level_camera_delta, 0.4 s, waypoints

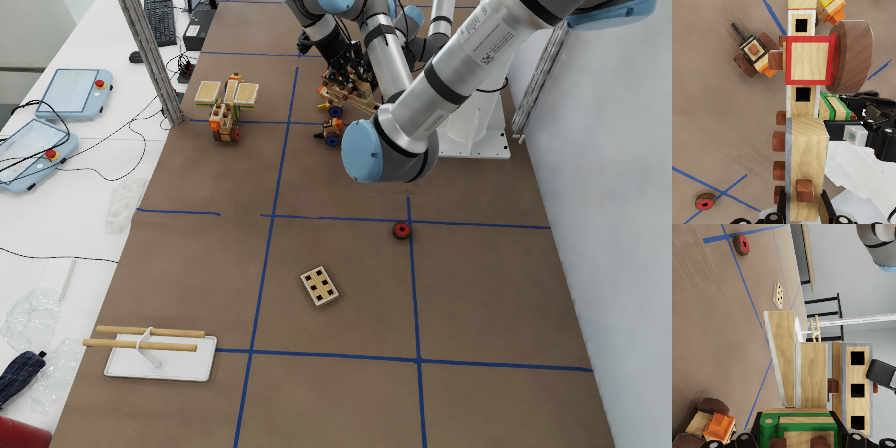R 61 814 1065, -58 31 -75, -25 -95 -20, 64. L 59 741 999, 53 85 -5, 58 -33 74, 31. Camera 1007, 0 82 58, 100 0 0

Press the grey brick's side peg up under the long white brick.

R500500500500500500460 L502505501500500500469
